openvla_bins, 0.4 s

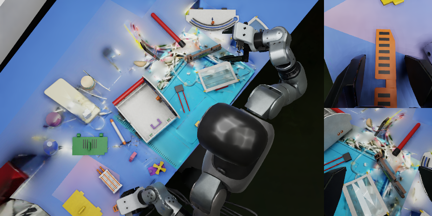R 196 -197 1063, -80 0 61, 16 -96 21, 82. L -127 329 1157, -65 39 65, -36 -91 19, 45. Camera 1206, 0 -18 -98

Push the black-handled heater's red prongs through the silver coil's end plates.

128 128 128 128 128 128 255 139 120 116 128 128 128 143
